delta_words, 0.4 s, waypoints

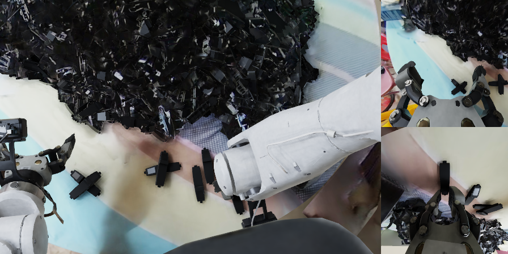R 94 951 123, 0 100 0, -96 0 -29, 18. L -297 826 197, -9 59 80, 99 0 11, 120. Camera 968, 0 97 26, 100 0 0

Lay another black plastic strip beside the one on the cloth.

R left 2 up 18 ccw 2 close 18
